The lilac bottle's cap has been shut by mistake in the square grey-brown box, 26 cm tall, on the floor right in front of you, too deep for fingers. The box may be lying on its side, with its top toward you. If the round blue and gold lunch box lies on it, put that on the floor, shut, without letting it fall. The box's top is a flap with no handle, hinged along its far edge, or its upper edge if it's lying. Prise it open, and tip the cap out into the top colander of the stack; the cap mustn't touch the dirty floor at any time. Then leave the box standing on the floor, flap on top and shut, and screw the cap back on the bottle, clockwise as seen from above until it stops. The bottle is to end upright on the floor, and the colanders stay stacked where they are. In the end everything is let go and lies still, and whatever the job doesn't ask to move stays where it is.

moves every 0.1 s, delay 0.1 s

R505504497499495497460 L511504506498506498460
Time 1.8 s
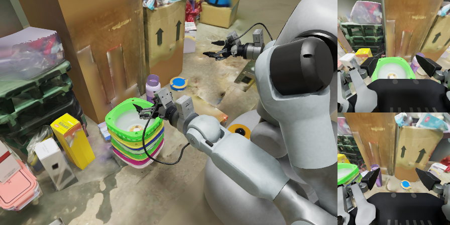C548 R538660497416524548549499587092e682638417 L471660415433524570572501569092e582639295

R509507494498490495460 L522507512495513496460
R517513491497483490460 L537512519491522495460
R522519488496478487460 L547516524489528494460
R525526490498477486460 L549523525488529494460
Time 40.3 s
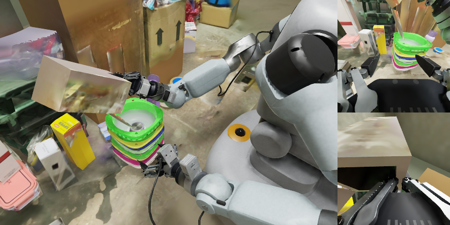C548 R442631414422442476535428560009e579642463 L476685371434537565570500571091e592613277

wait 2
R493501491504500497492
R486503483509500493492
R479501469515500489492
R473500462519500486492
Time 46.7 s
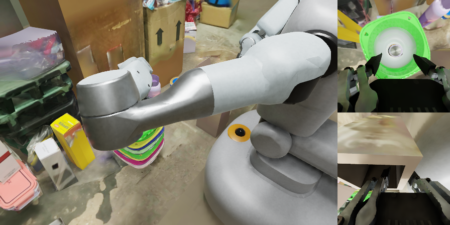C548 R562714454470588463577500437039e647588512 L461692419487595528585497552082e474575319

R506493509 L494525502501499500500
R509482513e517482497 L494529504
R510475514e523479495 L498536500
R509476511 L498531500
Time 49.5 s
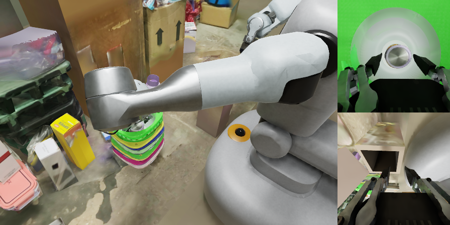C548 R567696460470588464577500436040e662577507 L459716422487595529585496553082e470583333

R491487506495515497461 L500500499500500500460
R483475510492524495470 L501500500500500500460
R476467513490531494490 L501500500500499500460
R473465515489533493500 L501500500500499500460
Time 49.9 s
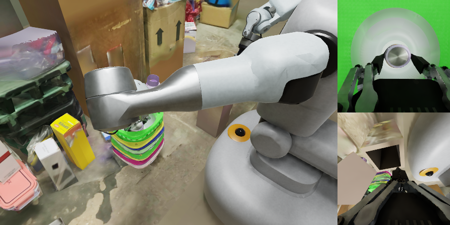C548 R563689462466587463557488419000e664577506 L459716422486595529585496553068e470583333

R473467515489532493500 L501500500500500500460
R470474519488532492500
R469482521487531492500
R467487524487531492500 L501494500
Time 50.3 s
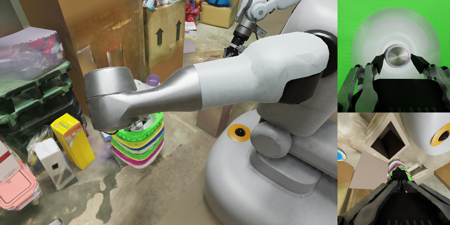C548 R551676467459584465511466407000e664576506 L459716422486595529584496553068e470583332

R468488525486532491500 L501488500
R468488525486532491500 L500478500
R467487526487531491500 L501472501
R467495525487530491500 L501469502
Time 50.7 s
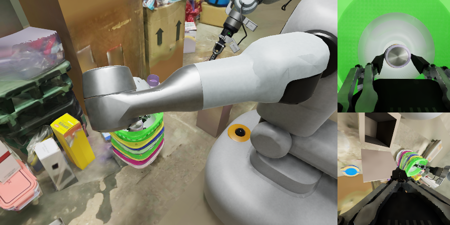C548 R538670474454582466464448422000e657576509 L459710421486595529585496553068e471580330

R466503526487530492500 L501470502
R474522521488525493500 L501470501
R481537516489520494500 L501469502
R506532498486521493500 L503469503e502481492
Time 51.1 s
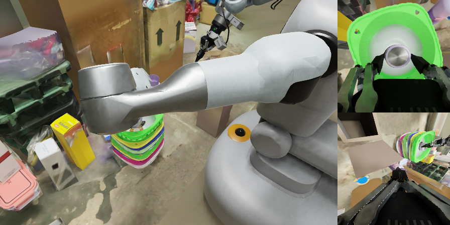C548 R525673482450580469435441453000e649577512 L459699421486595529585496553068e472575325

R526518484485523493500 L505469504501501500490e503480493
R539505472483524493500e542505486 L513472506502504500490
R548504463481524491500e546504482 L521476508502505500490
R551511459479523490500 L529483512502507501490
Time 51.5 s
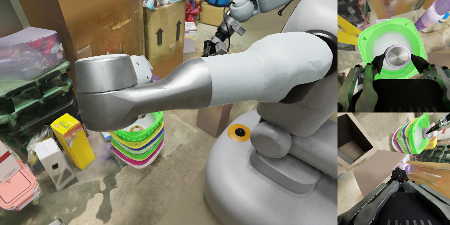C548 R530675478443576469422438493000e655580510 L462688423487594531586496551068e472569323

R549518462479523489500 L532487516502508501490e498489510
R544525469480524490500 L535491517502508501490e497489515
R536524471480525492500 L535493517502508501490
R534536473479524491500 L536495515502509500490
